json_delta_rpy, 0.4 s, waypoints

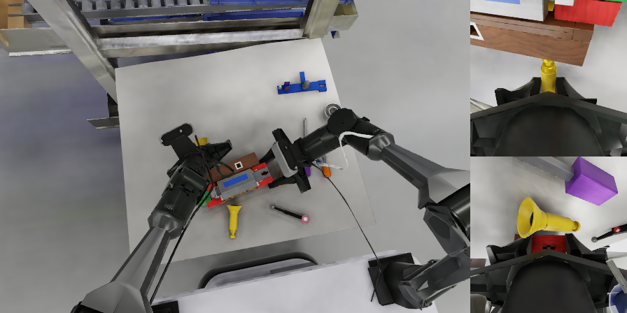R 306 -35 22, -15 70 -70, -98 -20 1, 50. L 388 114 35, 54 -15 -83, -19 94 -29, 17. Camera 161 84 750, 27 -6 -96, -19 -98 1

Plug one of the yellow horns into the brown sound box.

{"right": {"position": {"x": 0.3, "y": 0.2, "z": 0.0}, "rotation": {"roll": 0.0, "pitch": 0.0, "yaw": -0.6}, "grip": 0.09}, "left": {"position": {"x": -5.0, "y": 4.2, "z": -6.0}, "rotation": {"roll": 1.0, "pitch": 0.9, "yaw": 0.2}, "grip": 0.00}}
